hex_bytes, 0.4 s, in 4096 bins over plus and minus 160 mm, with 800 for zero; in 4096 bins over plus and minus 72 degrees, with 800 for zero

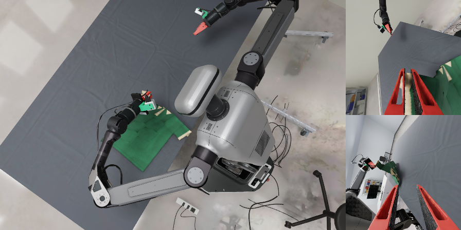R 128 1144 662, -76 38 -53, 4 84 54, 36. L -109 1072 303, 49 52 70, 29 66 -70, 12. Camera 1363, 0 98 19, 100 0 0

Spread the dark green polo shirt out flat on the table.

800800800800800800A1F5F086DCF080A7AC80BFFF
